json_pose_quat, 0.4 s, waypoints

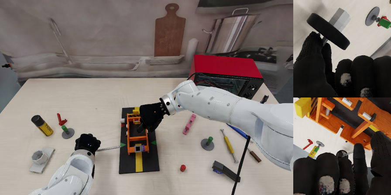R 446 -1 112, -27 5 -96, -2 -100 -4, 18, tips -2 -141 191, 4 -169 185, -4 -127 90, 6 -125 86, 10 -127 69. L 386 228 44, 4 16 -99, 99 13 6, 4, tips -11 153 184, -13 157 174, -11 134 94, -1 132 79, 10 126 67. Camera 93 -15 699, 68 1 -73, 0 -100 -2
{"right": {"position": [0.446, -0.001, 0.112], "rotation": [0.023, -0.990, 0.009, 0.136], "gripper": 0.018, "thumb": [-0.002, -0.141, 0.191], "index": [0.004, -0.169, 0.185], "middle": [-0.004, -0.127, 0.090], "ring": [0.006, -0.125, 0.086], "little": [0.010, -0.127, 0.069]}, "left": {"position": [0.386, 0.228, 0.044], "rotation": [0.036, -0.654, -0.752, -0.074], "gripper": 0.004, "thumb": [-0.011, 0.153, 0.184], "index": [-0.013, 0.157, 0.174], "middle": [-0.011, 0.134, 0.094], "ring": [-0.001, 0.132, 0.079], "little": [0.010, 0.126, 0.067]}}

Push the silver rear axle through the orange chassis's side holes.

{"right": {"position": [0.441, -0.003, 0.100], "rotation": [0.001, -0.992, -0.029, 0.120], "gripper": 0.017, "thumb": [-0.002, -0.140, 0.191]}, "left": {"position": [0.391, 0.218, 0.038], "rotation": [0.068, -0.663, -0.740, -0.089], "gripper": 0.000}}
